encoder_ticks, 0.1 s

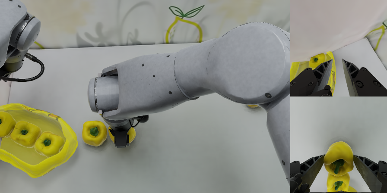R joints 8 -103 -47 -76 -86 -45 -16, 349 101 59, 0 0 -100, -100 0 0, 64. L joints -1 -40 21 -74 -163 -6 80, 487 402 162, 5 43 -90, 92 -37 -13, 25. Camera 86 51 833, 43 -2 -90, -5 -100 0
2140,876,1517,1187,1074,1536,1868,64,2032,1590,2281,1200,196,1979,2963,25

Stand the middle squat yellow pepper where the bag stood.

2131,872,1512,1195,1072,1539,1869,44,2032,1590,2281,1200,196,1979,2963,26
